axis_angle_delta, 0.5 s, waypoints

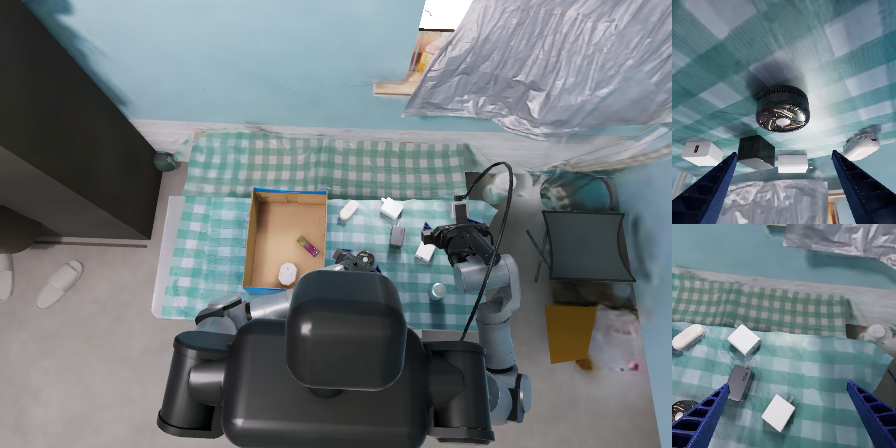R 402 -300 228, 70 12 -70, 17 -99 0, 103. L 322 -88 73, 44 -25 -86, 50 86 0, 86. Camera 27 -12 1341, 30 1 -95, 3 -100 0

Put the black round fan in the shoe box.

right position: 0.0 0.0 0.0
left position: 0.6 -0.3 -4.8; rotation: 0.69 0.48 0.54 0.3; gripper: 8.7
